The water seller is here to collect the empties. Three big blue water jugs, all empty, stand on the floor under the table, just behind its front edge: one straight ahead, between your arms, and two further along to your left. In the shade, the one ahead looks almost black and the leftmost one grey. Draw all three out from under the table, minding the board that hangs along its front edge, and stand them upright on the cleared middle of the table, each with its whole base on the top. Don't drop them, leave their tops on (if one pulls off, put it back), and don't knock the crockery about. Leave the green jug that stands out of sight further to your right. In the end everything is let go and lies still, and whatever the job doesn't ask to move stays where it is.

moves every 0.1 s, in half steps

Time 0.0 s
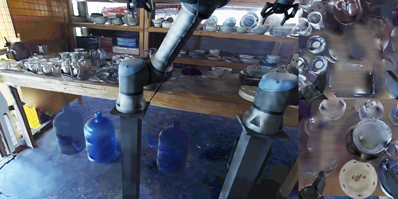C526 R661503495508588546598500482087 L487503531511588547598499480087

R485512499 L487514497
R471526499498500500500 L474526494
R448548498496500501500 L452550489
R436560499494500501500 L441562488499498502500
R413580497494500499500 L421584482
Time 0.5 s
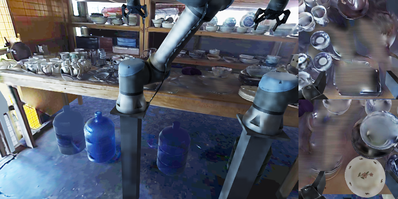C526 R651512495508590544598500482087 L478512529510588546598499481087

R398590496494500499500 L410594479
R385600493494500499500 L399606473
R383602494494500501500 L396608472
R382604488 L395610468502498500500
R382604488496502501500 L395610466
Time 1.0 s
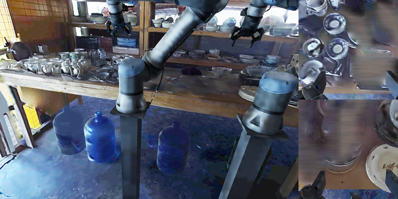C526 R625534493508591540598500482087 L455536523509588547598500482087

R382602482 L398612463504500501500
R382602482 L398612461506500501500
R380602474504502499500 L401612458510500500500
R382602471 L401614456510500498500
R382602465506504499500 L407616455512502497500
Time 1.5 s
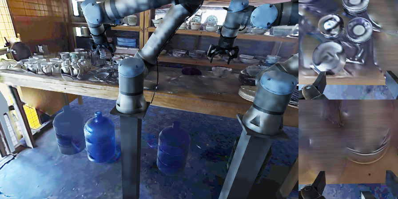C526 R601555488509591540598499480087 L434559515509585551598500482087

R386602462506504499500 L408618455512502497500
R387602458510504500500 L414620453516502496500
R388602455512502499500 L417624455516502496500
R394606454516502496500 L424630459519502495500
R398610453517504496500 L430634466521502495500
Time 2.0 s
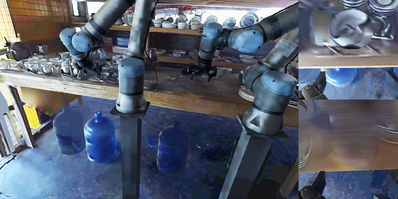C526 R573581478511587548598500478087 L413589504512578562598500480087

R407620457519504495500 L440636474523504494500
R412624460521504495500 L446638480524504496500
R427630471525502494500 L454640491524504496500
R437632478527502493500 L458644498523502494500
R452634495527500493500 L465646509521502495500
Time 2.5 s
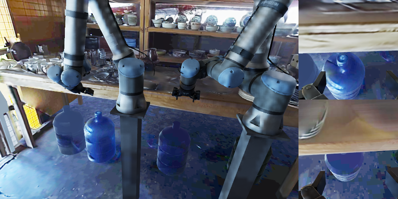C526 R557607471516577561597500476087 L402618501517566573598500478087

R460636506527500493500 L468650514521500495500
R474640521527500493500 L475652523521500495500
R480644530529500493500 L478652528521498495500
R490648542527498493500 L485648532519498495500
R493650547527496493500 L490644535518496498500
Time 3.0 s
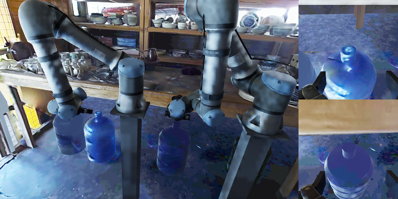C526 R550642477519559578597499476087 L396655506518551584598500479087

R502648551525496494500 L495628538516496496500
R505644552524496496500 L498614542512496497500
R507626554518496498500 L502588543508498498500
R509612553514496499500 L504574542
R509586551510496498500 L507550535
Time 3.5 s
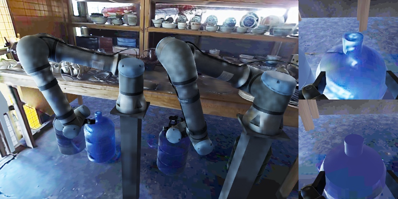C526 R551669487518547586598500479087 L396676515517545588598500481087

R510570549508496498500 L506538532
R508546541 L504518517
R507534535 L502508510
R503516520
R502508510
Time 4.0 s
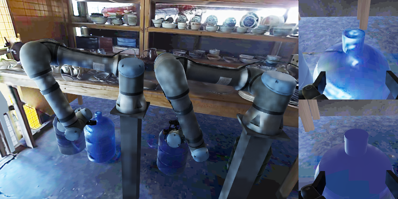C526 R553681496517544588598500481087 L396680518517545588598500481087

hold
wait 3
R505502513 L504504516
R511504526 L507506529
R520508547 L511510555
R523510558 L514512567
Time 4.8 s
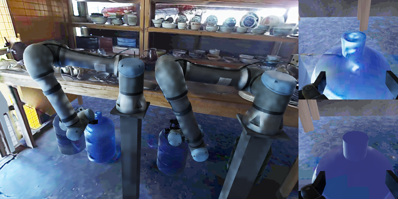C526 R555681502517544588598500481087 L398682525517545588598500481087

R524514572 L518516582
R522514579 L519516586
R519514576 L516516583
R517512568 L514514573
R513510554 L512512557
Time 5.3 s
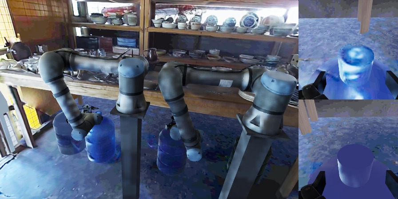C526 R560684518517544588598500481087 L401685543517545588598500481087

R511508547 L512508549
R506506533500500500460 L508506533502500500460
R504506526500500500460 L504504526502500500460
R503504514500500500460 L501502512502500500460
R501502506500500500460 L499500506500500500460
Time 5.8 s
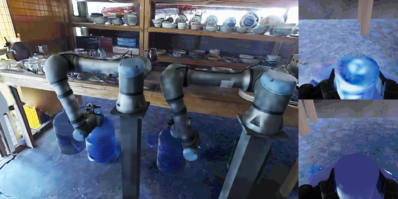C526 R561685524517544588598500481056 L403686549517544588598500481056

R500502500500500500460 L500500500500500500460
R500502500500500500460 L500500500500500500460
R500494500500500500460 L500494500500500500460
R500488500 L500488500
R500480500 L500480500
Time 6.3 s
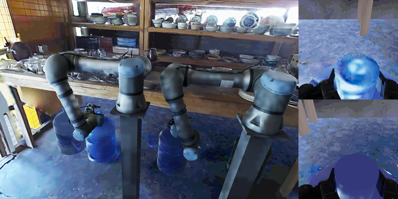C526 R561685524517544588598500481056 L403685549517544588598500481056

R498476500 L496474501
R498482500 L496480501
R498490500 L496490501
R496496501 L496496501
R496496501 L496496501
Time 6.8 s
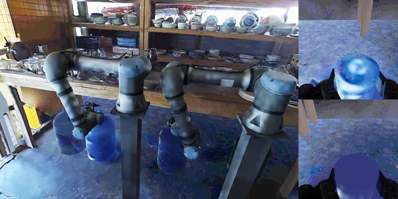C526 R561682524517544588598500481056 L403683549517544588598500481056

R496496501 L496496501
L496496501
hold
hold
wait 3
R499500486 L497500486
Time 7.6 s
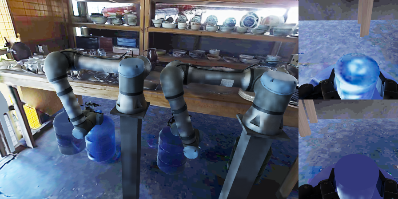C526 R561682524517544588598500481056 L403682549517544588598500481056

R495500472 L495500470
R487500448 L489496445
R482498436 L485492432
R474494412500498500490 L478478409
R470488396 L474468395
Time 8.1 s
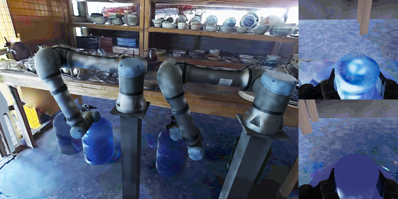C526 R557681510517544588598500482056 L400680535517544588598500481056

R461472376500494500490 L471446382500504500490
R457458368500494500490 L471434382500508500490
R458432370500492500490 L474412385500512500490
R464414377 L477400388498512500490
R471390392500496500490 L482384395498514500490
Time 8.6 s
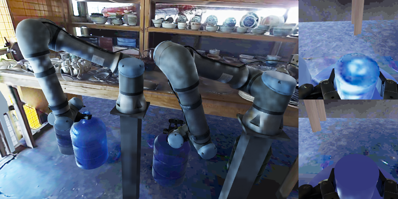C526 R549670484513543589599500486056 L394664511523544587597500475056

R476380401498496500490 L484378401500516502490
R483370414 L488370410500518502490
R486368417500496500490 L492368416500518500490
R490362424500494500490 L493362423500518500490
R491360428500494500490 L497360429500520500490
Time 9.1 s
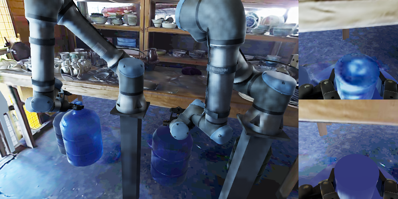C526 R544637462509544590600500490056 L392632489535543583592500461056

R494358435500492500490 L499356436500520500490
R495358437500492500490 L502354440498520500490
R498354443500490500490 L504350450500518500490
R497352447500490500490 L506348455500518502490
R500348457500488500490 L510346467500518500490
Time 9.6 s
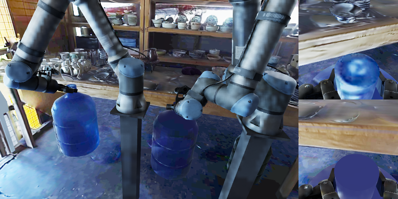C526 R543604449502543590600500498056 L392598478547544577585500448056

R499348463500488498490 L512346472500518500490
R499346469498486500490 L516344482500518500490
R498344474500486500490 L517344486500518500490
R498342482500484500490 L522344488498518500490
R495342487500486500490 L522344490498518500490
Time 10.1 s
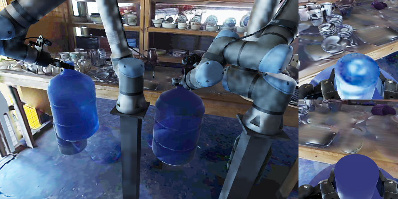C526 R543569443492543590600500509056 L396562474557544570577500437056

R496344491500484500490 L525344492500518500490
R496342491500484500490 L525344494500518500490
R496342493500480498490 L527344493500516500490
R495340495500480498490 L530344495500516500490
R496342501500480500490 L532346496500516500490
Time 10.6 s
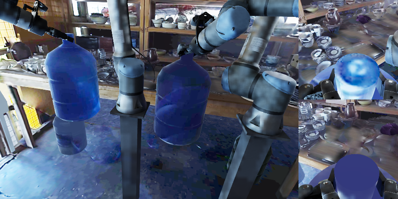C526 R542533442479544588597500523056 L402527473565544562569500427056

R497342505500480500490 L533346498500516500490
R498344519500480500490 L535346502500514500490
R499344529500480498490 L538346505500514500490
R503354555500484500490 L544348512500516500490
R508364574500488500490 L547350517500516500490
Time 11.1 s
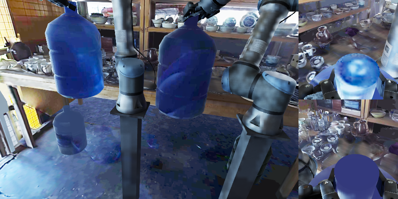C526 R542498449467544584593500537056 L411492474572544554560501420056

R519388602 L555358532500518500490
R524404614 L564364542500518500490
R535432619500504500490 L578390567500524500490
R541444616500506500490 L587410584500524500490
R554462610500510498490 L600446603500526500490
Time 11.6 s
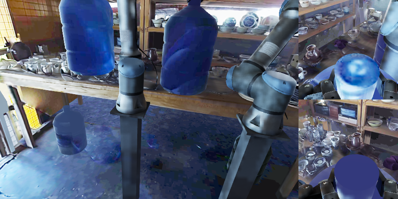C526 R549480474467544584593500536056 L427466488580544542546501411056

R562466610500510498490 L605464608498526500490
R571476606500512500490 L617488605498526499490
R577480605500514500490 L621498598500526498490
R582486597500514500490 L632508583500522500490
R583488595500514498490 L636510576500522500490
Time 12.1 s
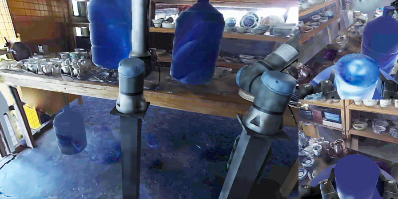C526 R566475498476544587596500527056 L455464510586544525528501404056

R586494592500510498490 L644514559498520500490
R589496593500510498490 L647516552500520500490
R598502597500508500490 L650520539500518500490
R603506600500508500490 L651522535500518500490
R612512602 L652524524500516498490
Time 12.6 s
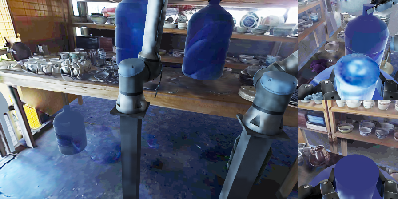C526 R588475520482544588598500520056 L488468521589544513514500401056

R614514602 L653526520500516500490
R615522599500498500490 L655526511500514500490
R612526596500496500490 L655528509498516500490
R601538584500494500490 L655530501498516499490
R590548575502492500490 L654530499500516500490
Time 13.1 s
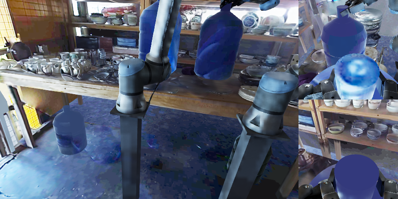C526 R613481541481544588598500521056 L524474524590544502502500400056

R562564551500494500490 L653532493500514500490
R544574535 L648534492500514500490
R516570515 L630546491498514500490
R508562508 L614556493500512500490
R499542502 L577570495500508500490
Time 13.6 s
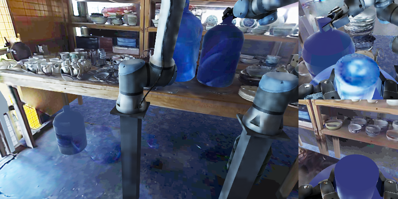C526 R620496546479545587597500523056 L554484522589544492491500400056

R499532502 L552576495
R499514502 L522572499
R498506500 L510564500
L500546502
L500534500
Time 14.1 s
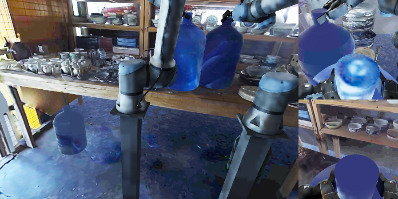C526 R620499547479544587597500523056 L558498521589544492490500400057

L500514500
L500506500
hold
hold
R498502500500498500531 L498502500500502500531
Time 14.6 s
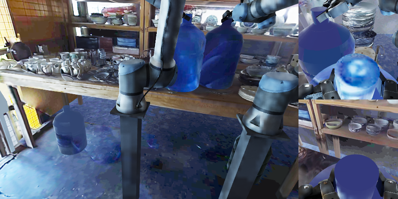C526 R620499547479544587597500523056 L558499521590544492490500400057

R500502502500498500531 L500500500500502500531
R500500502500498500531 L500500500500502500531
R502498501500500500524 L500500500498500500523
R503490487502500500511 L486494503500500500510
R507486471 L472488505
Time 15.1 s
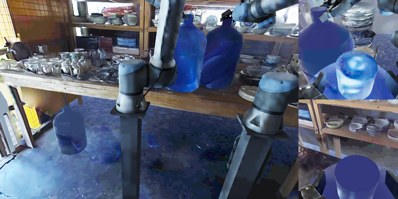C526 R620498546478544587597500524087 L557499522589544491490500401087

R513474445 L444476508
R518466430 L427470506
R522458414 L394482505500496502500
R523454408 L375502504500492502500
R520458415 L358536500499486504500
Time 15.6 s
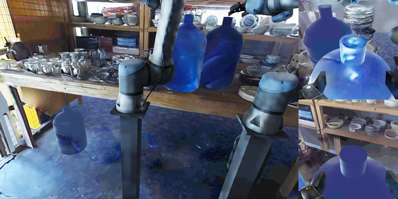C526 R624491531479544587597499524087 L539496523589545493492500400087

R517464426 L356554494501482504500
R514476447 L359574489499480504500
R510480458 L363578486500480502500
R505490478 L366582483499480502500
R501494489 L366582482500480502500
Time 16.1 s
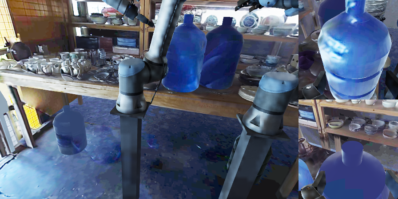C526 R627485518479544587597499524087 L504513520588547508509500400087

L368584481500478502500
L367586479500478502500
L369588477500478500500
L370588472500478500500
L371590470500476500500
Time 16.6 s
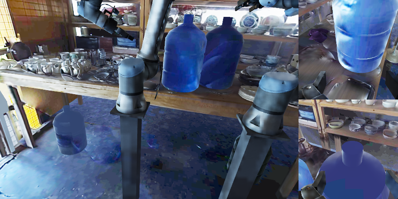C526 R627485518478544587597500524087 L477530516585548521524500403087

L373590469500476500500
L374592467500476500500
L376592467500476500500
L375594463500474500500
L376594465500474498500
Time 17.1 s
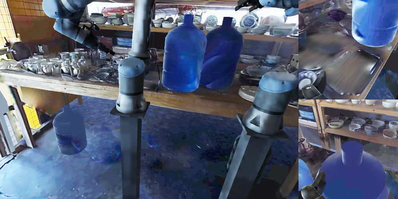C526 R627485518478544587597500524087 L445553508578549539545500411087

L378596464501472498500
L380596466501472498500
L381600468502472500500
L381602469500474500500
L383604475500474500500
